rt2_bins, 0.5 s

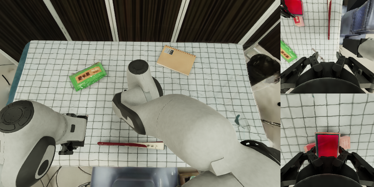R 556 -9 47, -1 0 -100, -3 -100 0, 82. L 341 222 204, -1 0 -100, -100 -2 1, 68. Camera 278 -23 834, 37 1 -93, 4 -100 1

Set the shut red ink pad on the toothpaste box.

0 128 128 128 128 128 128 129 128 128 128 128 128 128 50
